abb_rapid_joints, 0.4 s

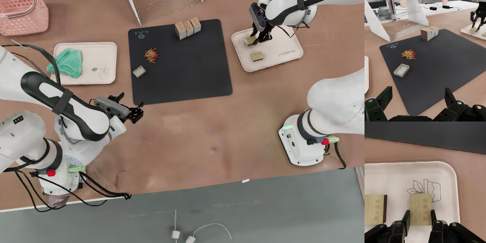R joints -33 22 40 -141 2 156 -97, 464 -404 29, -5 26 -97, 98 18 0, 37. L joints 36 30 -107 -175 129 110 -146, 190 175 121, 72 -47 -50, -55 -84 0, 88. Camera -163 3 1040, 25 -2 -97, -11 -99 -1
T_ROB_R: MoveAbsJ [-33.3,21.9,40.2,-141.0,1.6,156.4,-96.7], vmax, fine, tool0;
T_ROB_R: g_MoveTo 37.2;
T_ROB_L: MoveAbsJ [36.0,30.0,-107.5,-175.0,128.9,110.2,-146.1], vmax, fine, tool0;
T_ROB_L: g_MoveTo 88.0;

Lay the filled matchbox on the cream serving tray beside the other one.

T_ROB_R: MoveAbsJ [-32.2,23.7,38.8,-140.8,0.4,158.0,-96.2], vmax, fine, tool0;
T_ROB_R: g_MoveTo 38.0;
